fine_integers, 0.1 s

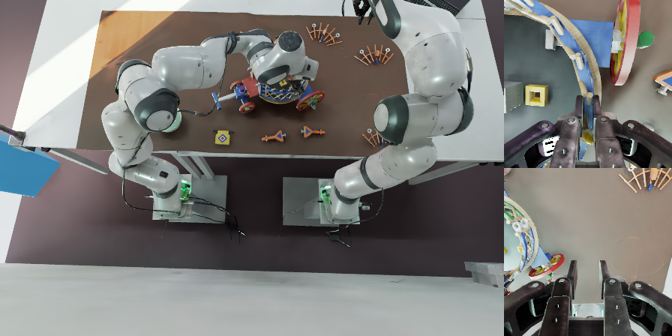R 544 -371 376, -2 -5 -100, 1 -100 5, 26. L 395 -152 161, 15 -19 -97, -87 -49 -4, 12. Camera -219 11 1142, 25 1 -97, 3 -100 0
54378,-37129,37551,30949,200,-265,2598,39519,-15188,16114,26114,-15384,3520,1232

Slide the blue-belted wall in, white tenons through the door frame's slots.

54380,-37137,37557,30944,206,-261,2573,39584,-15196,16154,26109,-15394,3543,2614
